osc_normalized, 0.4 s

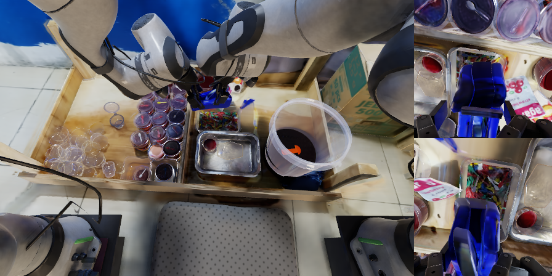R 509 17 173, -3 20 -98, -99 -10 1, 57. L 501 73 171, 2 -39 -92, 99 11 -2, 78. Camera 7 51 830, 45 0 -90, 0 -100 0

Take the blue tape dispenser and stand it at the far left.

[0.000, 0.000, 0.000, -0.001, -0.003, -0.001, 0.62, -0.001, -0.002, 0.001, 0.003, -0.001, -0.005, 0.13]
